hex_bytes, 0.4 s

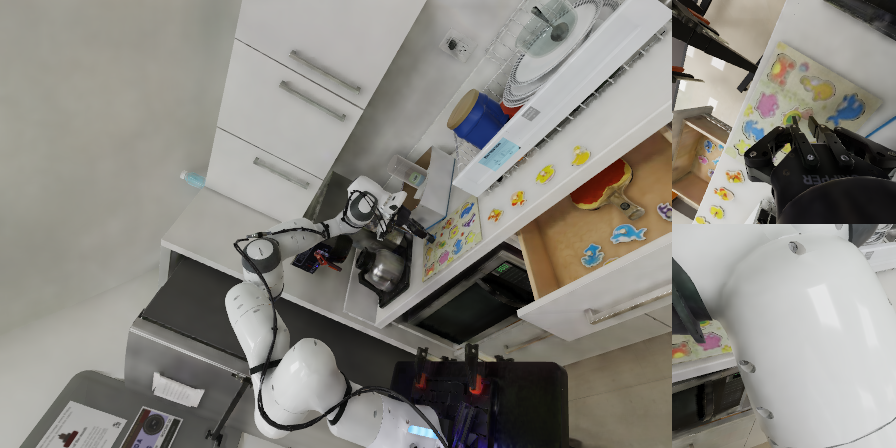R -259 519 1081, -14 98 -17, -4 16 99, 26. Camera 567, -32 16 93, 46 89 0

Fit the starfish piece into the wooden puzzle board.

80080180D800800800B41
